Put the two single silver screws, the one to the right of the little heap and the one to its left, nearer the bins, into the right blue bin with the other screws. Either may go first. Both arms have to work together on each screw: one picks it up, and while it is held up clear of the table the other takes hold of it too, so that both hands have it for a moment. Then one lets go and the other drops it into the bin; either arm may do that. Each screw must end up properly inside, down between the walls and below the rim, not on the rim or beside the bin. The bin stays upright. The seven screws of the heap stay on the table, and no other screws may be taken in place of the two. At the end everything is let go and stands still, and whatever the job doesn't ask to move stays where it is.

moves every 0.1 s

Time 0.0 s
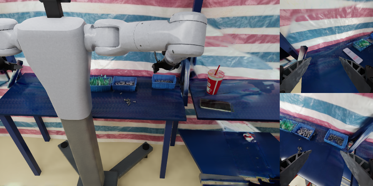C539 R531656486483583553595500531082e533560387 L332652498536557574590500457083e320570388

R500500500500500500460 L500500500500500500460
R500499500500500500460 L500499500500500500460
R500499500500500500460 L500499500500500500460
R500499500500500500468 L500499500500500500467
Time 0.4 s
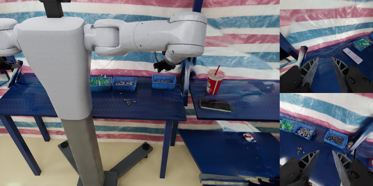C539 R531655486483583553595500531031e533560387 L332652499536557574590500457032e320570388

R500499500500500500481 L500500500500500500480
R500499500500500500493 L500500500500500500492
hold
hold
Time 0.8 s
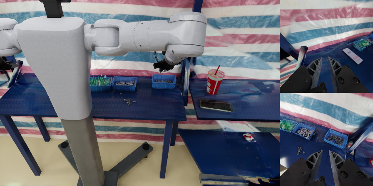C539 R531655486483583553595500531018e533560387 L332652499536557574590500457018e320570388

hold
R498500502e501501501
R494501508502501501500e503503504
R489501518504503503500e507505508
R483503523505504505500e510508513
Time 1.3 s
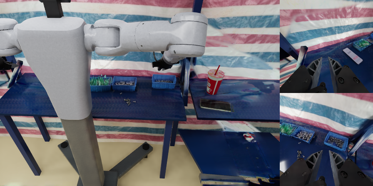C539 R529655490483581556596501528018e534561388 L332652499536557574590500457018e320570388

R478504528506505506500e512510516
R474506530506507507500e513512520
R470507530504509508500e514514523
R468510527502510509500e514515526
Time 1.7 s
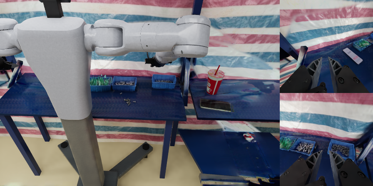C539 R520657503484574565599510513018e540566397 L332652499536557574590500457018e320570388

R467512524501511509500e513517529
R467517518498513509500e512517531
R466521511495513508500e511518532
R466524502491512507500e509518533
